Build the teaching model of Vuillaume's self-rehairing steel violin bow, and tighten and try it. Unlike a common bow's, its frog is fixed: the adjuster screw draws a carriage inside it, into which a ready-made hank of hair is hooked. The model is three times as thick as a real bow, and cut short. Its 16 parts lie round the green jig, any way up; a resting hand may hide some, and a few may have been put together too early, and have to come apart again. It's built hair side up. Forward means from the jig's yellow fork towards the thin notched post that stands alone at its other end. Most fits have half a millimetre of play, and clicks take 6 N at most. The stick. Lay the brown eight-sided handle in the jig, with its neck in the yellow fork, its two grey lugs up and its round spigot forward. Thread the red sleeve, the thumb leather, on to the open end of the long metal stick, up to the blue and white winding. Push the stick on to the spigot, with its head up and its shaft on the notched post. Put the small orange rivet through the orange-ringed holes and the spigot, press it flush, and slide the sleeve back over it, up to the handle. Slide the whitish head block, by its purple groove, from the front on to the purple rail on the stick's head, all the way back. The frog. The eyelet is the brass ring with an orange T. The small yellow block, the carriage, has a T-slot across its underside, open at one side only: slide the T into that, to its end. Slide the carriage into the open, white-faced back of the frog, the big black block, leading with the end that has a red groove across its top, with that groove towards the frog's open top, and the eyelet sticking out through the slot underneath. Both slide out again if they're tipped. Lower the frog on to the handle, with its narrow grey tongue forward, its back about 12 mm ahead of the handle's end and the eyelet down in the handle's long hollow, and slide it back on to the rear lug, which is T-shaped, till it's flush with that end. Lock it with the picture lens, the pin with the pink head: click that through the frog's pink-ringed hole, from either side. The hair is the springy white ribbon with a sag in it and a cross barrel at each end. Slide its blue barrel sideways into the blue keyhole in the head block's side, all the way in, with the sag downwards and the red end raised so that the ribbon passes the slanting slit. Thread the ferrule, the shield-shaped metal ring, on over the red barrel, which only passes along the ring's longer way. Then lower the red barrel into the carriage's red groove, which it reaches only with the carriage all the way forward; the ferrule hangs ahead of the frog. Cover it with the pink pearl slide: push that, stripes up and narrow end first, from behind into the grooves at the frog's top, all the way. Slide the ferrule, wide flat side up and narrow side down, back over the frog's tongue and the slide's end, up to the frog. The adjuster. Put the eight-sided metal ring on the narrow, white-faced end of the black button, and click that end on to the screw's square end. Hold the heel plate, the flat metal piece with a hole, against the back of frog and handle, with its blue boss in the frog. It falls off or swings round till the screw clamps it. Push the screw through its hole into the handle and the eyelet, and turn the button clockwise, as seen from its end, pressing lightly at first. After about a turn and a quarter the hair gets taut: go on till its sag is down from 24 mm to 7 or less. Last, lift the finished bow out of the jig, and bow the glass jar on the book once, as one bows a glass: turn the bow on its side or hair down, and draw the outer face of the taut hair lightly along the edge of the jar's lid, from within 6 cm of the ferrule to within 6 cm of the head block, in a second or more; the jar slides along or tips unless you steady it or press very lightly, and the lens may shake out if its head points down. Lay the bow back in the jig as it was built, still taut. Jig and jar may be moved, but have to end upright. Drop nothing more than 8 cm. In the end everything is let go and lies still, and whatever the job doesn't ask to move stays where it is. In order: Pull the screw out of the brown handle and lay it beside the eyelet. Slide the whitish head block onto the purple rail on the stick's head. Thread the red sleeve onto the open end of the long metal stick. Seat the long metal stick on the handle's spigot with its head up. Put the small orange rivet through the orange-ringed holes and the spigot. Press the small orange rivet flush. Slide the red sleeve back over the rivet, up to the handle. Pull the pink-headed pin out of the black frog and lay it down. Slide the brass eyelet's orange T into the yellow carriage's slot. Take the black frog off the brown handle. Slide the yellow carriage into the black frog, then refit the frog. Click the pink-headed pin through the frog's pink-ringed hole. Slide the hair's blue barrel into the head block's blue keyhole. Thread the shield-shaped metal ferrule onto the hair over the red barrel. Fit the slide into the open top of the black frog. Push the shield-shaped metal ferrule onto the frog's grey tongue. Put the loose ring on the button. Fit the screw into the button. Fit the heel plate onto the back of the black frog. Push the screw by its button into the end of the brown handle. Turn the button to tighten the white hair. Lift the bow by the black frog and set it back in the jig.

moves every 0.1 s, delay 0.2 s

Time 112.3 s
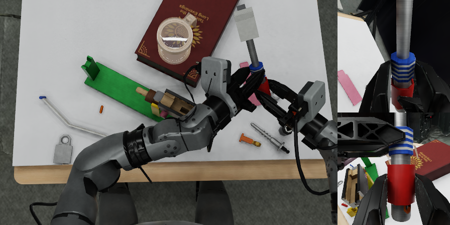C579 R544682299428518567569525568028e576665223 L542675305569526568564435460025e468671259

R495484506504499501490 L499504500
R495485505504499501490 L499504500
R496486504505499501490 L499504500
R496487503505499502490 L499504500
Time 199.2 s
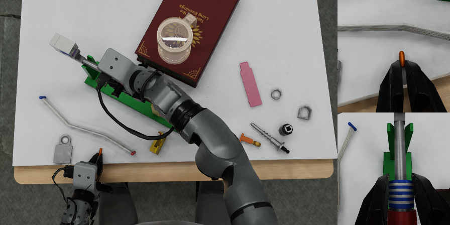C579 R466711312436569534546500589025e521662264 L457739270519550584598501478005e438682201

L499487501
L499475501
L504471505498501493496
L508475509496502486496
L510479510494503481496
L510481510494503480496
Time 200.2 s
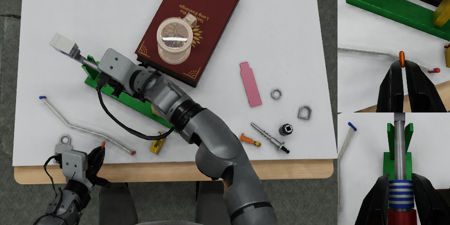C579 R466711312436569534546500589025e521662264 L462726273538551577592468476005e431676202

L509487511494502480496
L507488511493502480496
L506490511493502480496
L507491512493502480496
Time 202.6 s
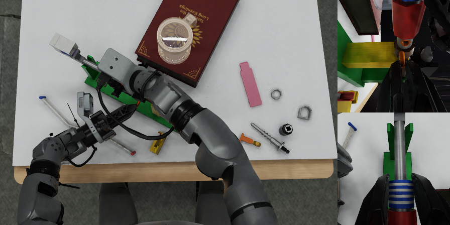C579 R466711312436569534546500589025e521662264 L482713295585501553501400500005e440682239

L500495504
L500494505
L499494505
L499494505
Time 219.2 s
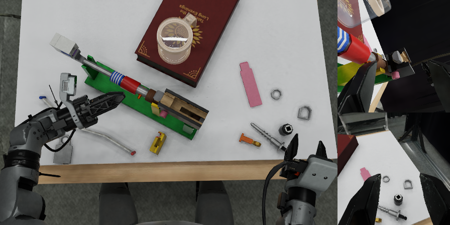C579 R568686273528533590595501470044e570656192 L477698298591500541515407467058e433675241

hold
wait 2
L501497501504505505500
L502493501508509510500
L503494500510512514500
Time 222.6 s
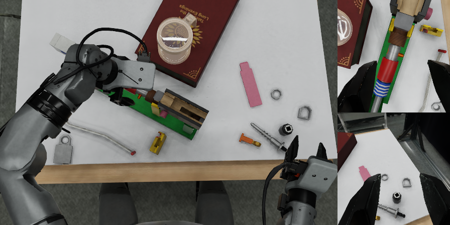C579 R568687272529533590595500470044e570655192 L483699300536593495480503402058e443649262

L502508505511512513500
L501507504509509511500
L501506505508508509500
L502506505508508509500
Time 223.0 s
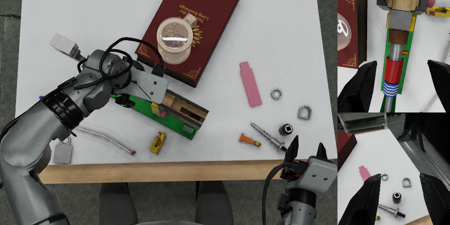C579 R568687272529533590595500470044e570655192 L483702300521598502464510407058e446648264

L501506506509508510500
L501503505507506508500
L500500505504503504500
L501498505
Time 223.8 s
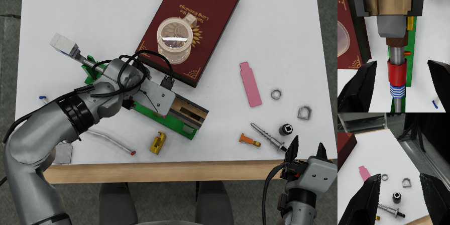C579 R568687272529533590595500470044e570655192 L484705301511599508453513413058e448648264

L500497505
L500497505
L500497505
L500497505
L500497505
L500497505
L500498504
L501499502
hold
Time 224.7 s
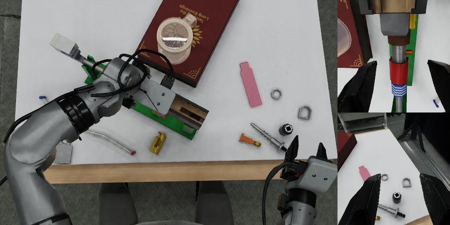C579 R568687272529533590595500470044e570655192 L484705301511599509453513413058e448648265

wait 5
L501506501
L501512502
L501515502
L499514502
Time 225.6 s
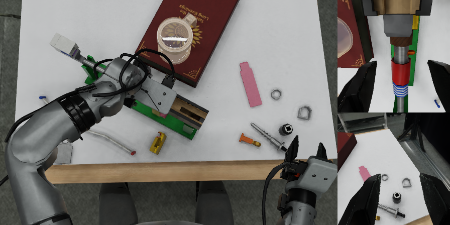C579 R568687272529533590595500470044e570655192 L485706302511599510453514413058e449649265

L499512501
L499511501
L499511500
L498510500
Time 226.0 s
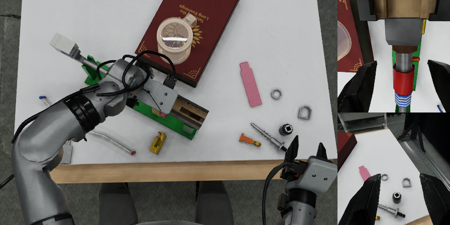C579 R568687272529533590595500470044e570655192 L485710303511599510453514413058e450651265

L498509499
L499508499
L499506499500500500460
L498504499500500500460
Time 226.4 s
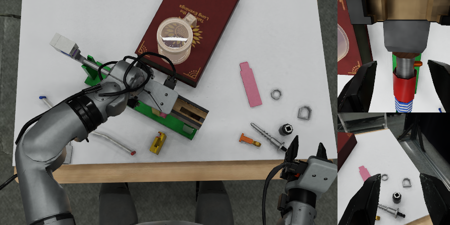C579 R568687272529533590595500470044e570655192 L485712303511599511453515413058e451652265

L498503499500500500472
L498502500500499500491
L499501502501499500495
L499502502501499500495
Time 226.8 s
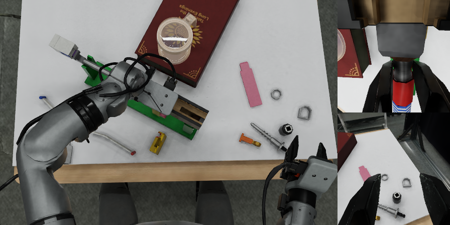C579 R568687272529533590595500470044e570655192 L485713303511599509453513413021e451653265

L499502501501500500495
L500501501501500500505
hold
L499502501
L499501501
L499501501
L499502501
L499502501
L499501502
L499501501501500500522
L499502501501500500522
L499502499500500500513
L498502499
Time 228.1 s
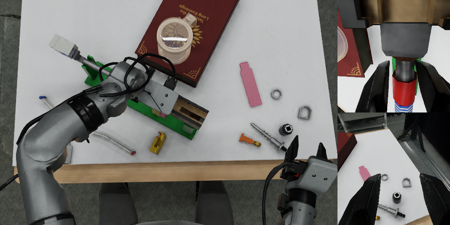C579 R568687272529533590595500470044e570655192 L485713303511599511453515413035e451653265

L498502499
L498502499
L498502499
L498502499
L498502498
L498502498
L498502498
L498502499
L498502499
L498502499
L498502498
L498502498
L498502499
L498502499
L497502499
L498502498
L498502498
L497502499
L498502499
L498502499
L497502499
L498502498
L498502498
L497502499
L498502499
L497502499
L497502499
L498502499
L497502499
L498502498
L498502498
L497502499
L498502499
L498502499
L497502499
L498502498
L498502498
L497502499
L498502499
L498502499
L497502499
L498502498
L498502498
L497502499
L498502499
L498502499
L497502499
L498502498
L498502498
L497502499
L498502499
L498502499
L497502499
L498502498
L498502498
L498502499
L498502499
L497502499
L493503501
L488504503
L485504504
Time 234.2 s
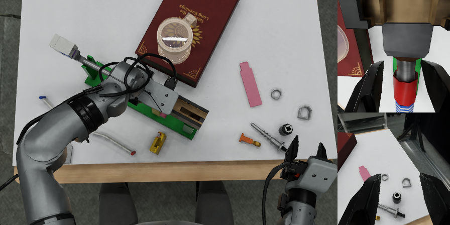C579 R568687272529533590595500470044e570655192 L485713303512599511453515413042e451653265

L485504504
L488504503
L491504501
L491504501
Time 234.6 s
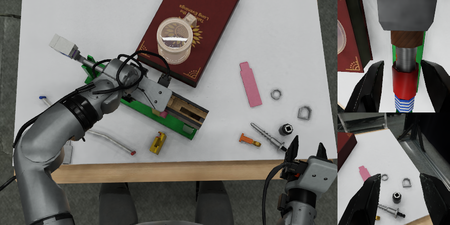C579 R568687272529533590595500470044e570655192 L482713305512599511453516413042e450653264

L490504501
L488504502
L489503501
L492503500
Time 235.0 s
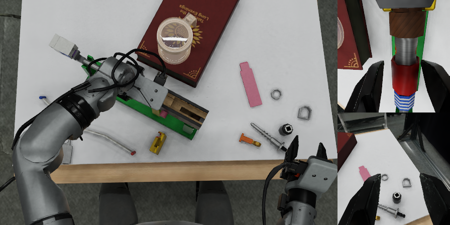C579 R568687272529533590595500470044e570655192 L480714306512599511453516413042e449653264

L495503499
L496503499499499501460
L496503498499499501460
L497503499499499500472
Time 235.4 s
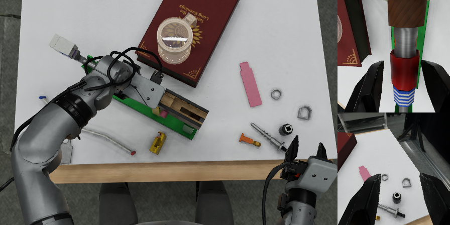C579 R568687272529533590595500470044e570655192 L479714306512599511453515413036e449653264

L497502499499500500472
L497502499499499500472
L497503499
L497502499
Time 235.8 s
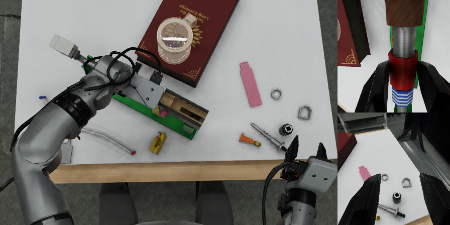C579 R568687272529533590595500470044e570655192 L478714306512599511452515413029e449653264

L498502499
L498503499
L497502499
L498502499
L498502499
L497502499
L500502498
L503502496
L505502495499500500490
L505502496
L507502495
L509502494
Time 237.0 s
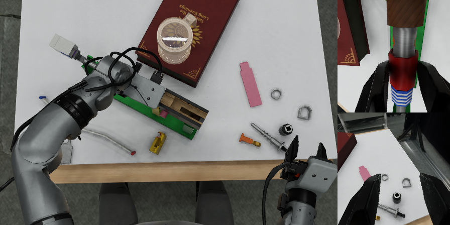C579 R568687272529533590595500470044e570655192 L478714306511599511454515412029e449653264

L510502492
L510502493
L512502492498504498490
L513502491498504498490
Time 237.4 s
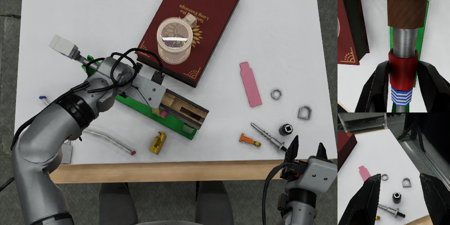C579 R568687272529533590595500470044e570655192 L479714306509599512455515412029e449653264

L512502492498502498490
L511502493498502498490
L511501493498502498490
L512501491498502498490
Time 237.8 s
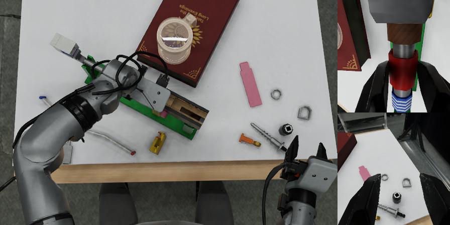C579 R568687272529533590595500470044e570655192 L481714305510599512454515413029e450653264

L514501491498502498490
L511502492498502498490
L508501494
L507501495499502498490
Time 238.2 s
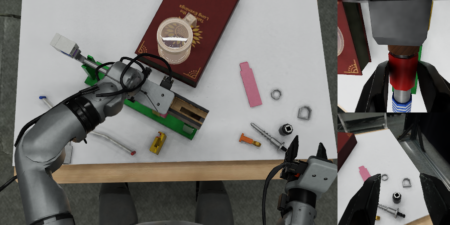C579 R568687272529533590595500470044e570655192 L483714304510599511453515413029e450653265

L506502495
L506502495
L505501496
L505501495498502498490
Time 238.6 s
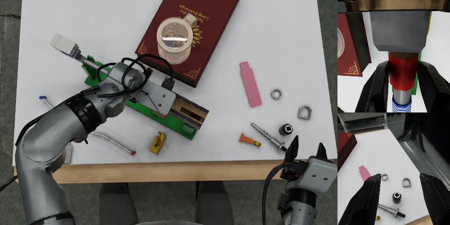C579 R568687272529533590595500470044e570655192 L484714303511599511453515413029e450654265

L505502495498502498490
L505502495498502498490
L505501496498502498490
L505501495
L505502495
L505502495
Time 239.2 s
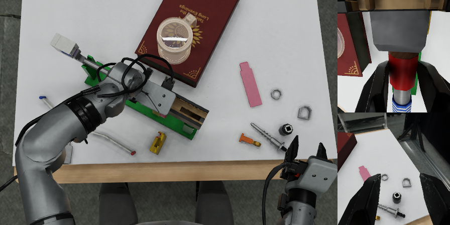C579 R568687272529533590595500470044e570655192 L484714303511599511453515413029e450654265

L505501496
L505501496
L505502495
L505502495
L505501496
L505502496
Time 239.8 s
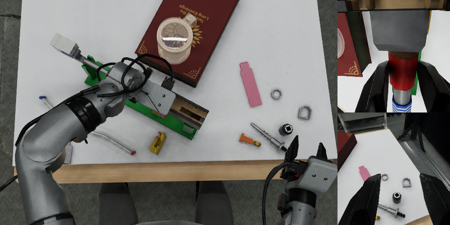C579 R568687272529533590595500470044e570655192 L484714303511599511453515413029e450654265

L505502495
L505501496
L505501495
L505502495
L505502496
L505501496
L505502496
L508502494498502498490
L510502492498503498490
L510502492498503498490
L510502492498503498490
L509502492498503498490
L509502492498503498490
L510502492497504498490
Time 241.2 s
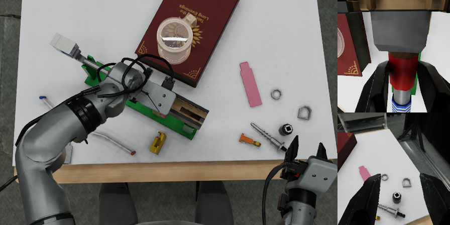C579 R568687272529533590595500470044e570655192 L484714303511599511454515413029e450654265

L510502492497504497490
L509502493497504497490
L510501493498504497490
L509502493498504498490
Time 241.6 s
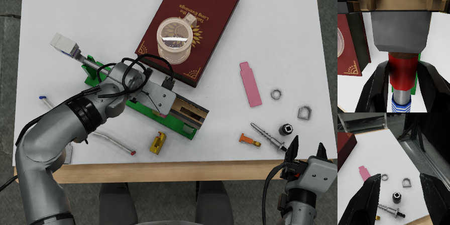C579 R568687272529533590595500470044e570655192 L484714303510599511454515413029e450654265

L509502492498503498490
L509502492498504498490
L507502494498503498490
L504502495498502499490
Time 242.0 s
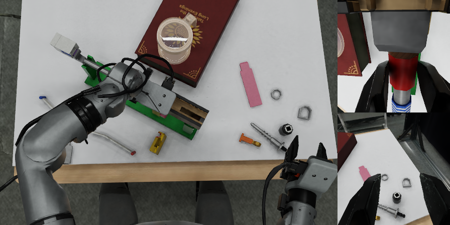C579 R568687272529533590595500470044e570655192 L484714303510599511454515413029e450654265

L505502495498502499514
L505502495498502499514
L504502495498502499511
L500501497
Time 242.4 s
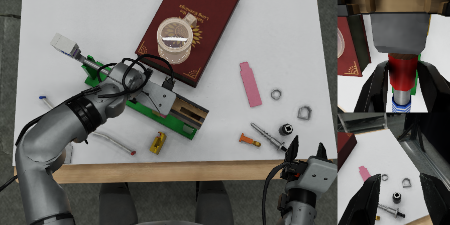C579 R568687272529533590595500470044e570655192 L486714303512599510452515414041e450654265

L500501497
L500501498
L500501498
L500501498
L500501497
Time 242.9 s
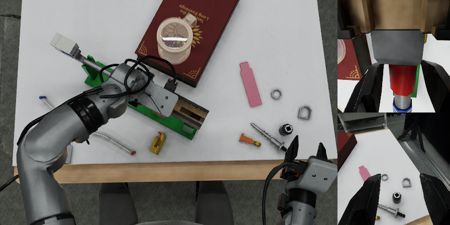C579 R568687272529533590595500470044e570655192 L486714302512599510451515414042e451654265

L500501497
L500501498
hold
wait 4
L498493499
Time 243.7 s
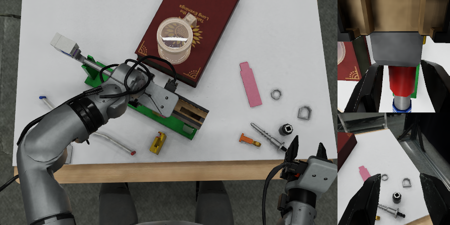C579 R568687272529533590595500470044e570655192 L486714302512599510452514414042e451653265

L498486498
L498480498
L499479498
L500483496496494496487
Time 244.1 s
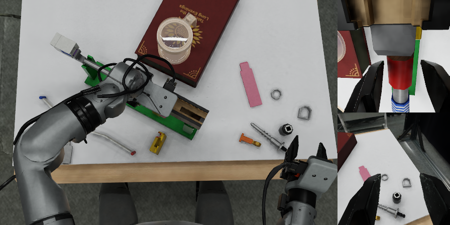C579 R568687272529533590595500470044e570655192 L485711302511599509451513414042e450652265

L501487495491488492487
L501489495489484490493
L501489495488483489500
L500491495488482490500
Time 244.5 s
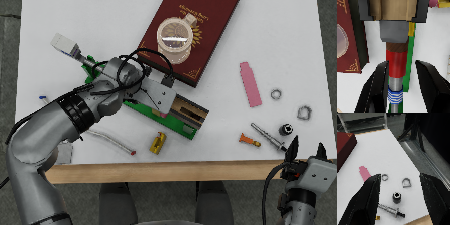C579 R568687272529533590595500470044e570655192 L485706300516599504459510410030e448649264

L500491495487482490500
L500492495487482490500
L499493495488482489500
L500494495488482490500
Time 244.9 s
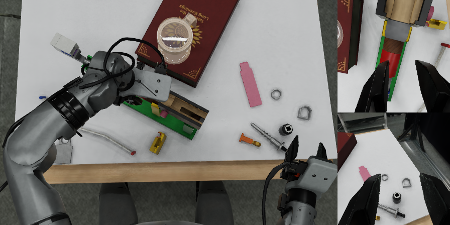C579 R568687272529533590595500470044e570655192 L485703298527596494479500402030e447650264

L500494495488482490500
L501495495487482490500
L501495495487482490500
L501496495488482490500
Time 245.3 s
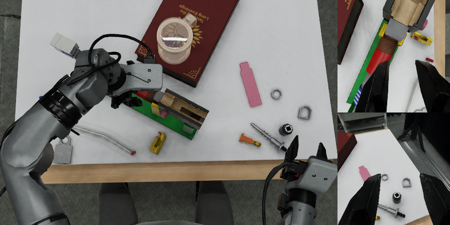C579 R568687272529533590595500470044e570655192 L485701295542590486501484401030e444651263

L500496495488482490500
L500497495488482490500
L502497496488483489500
L502498496488482490500
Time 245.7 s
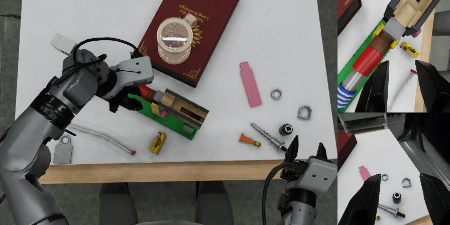C579 R568687272529533590595500470044e570655192 L486700293555582483519468407030e442653261

L502498496488482490500
L501498496488482490500
L502498496488483490500
L503499496488483490500
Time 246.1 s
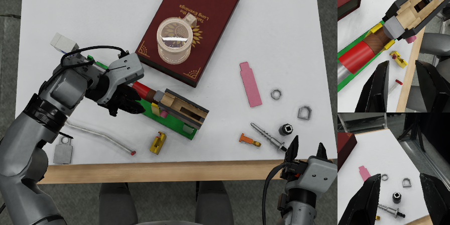C579 R568687272529533590595500470044e570655192 L486700292567573485534452419030e440656259

L504499496488483490500
L504500496488483490500
L504499496488483489500
L504500496489484489500
